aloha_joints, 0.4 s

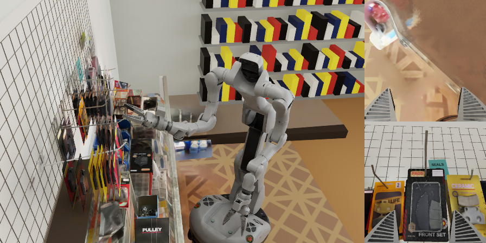R joints -41 4 -8 -109 -25 -11 -46, 654 -375 518, 62 -64 45, -72 -70 1, 95. L joints 69 -1 -1 -102 1 54 1, 437 241 -181, 49 3 -87, 3 -100 -2, 119. Base. Camera 1576 797 1446, -63 -53 -56, -64 77 0
[1.197, -0.014, -0.016, -1.785, 0.014, 0.946, 0.015, 0.99, -0.717, 0.070, -0.144, -1.896, -0.437, -0.186, -0.797, 0.79, 0.000, 0.000, 0.000]

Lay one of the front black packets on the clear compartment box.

[1.197, -0.014, -0.016, -1.785, 0.014, 0.946, 0.015, 0.99, -0.629, 0.047, -0.085, -1.823, -0.408, -0.187, -0.766, 0.80, 0.000, 0.000, 0.000]
